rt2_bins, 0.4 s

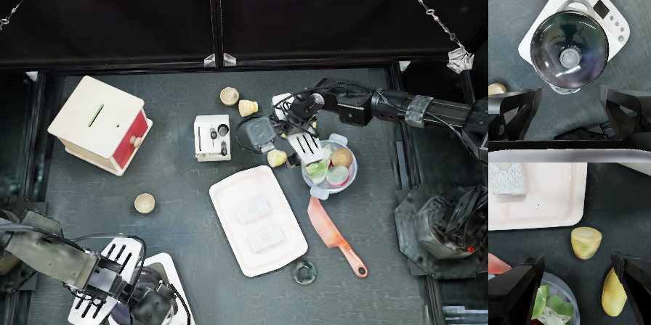R 164 -127 88, -9 29 -95, 93 36 2, 59. L -109 188 152, 1 1 -100, -88 48 0, 62. Camera -215 -23 1007, 36 -2 -93, -4 -100 1

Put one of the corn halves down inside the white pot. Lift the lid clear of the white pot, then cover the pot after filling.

0 136 128 119 132 130 127 15 124 118 128 128 128 128 0
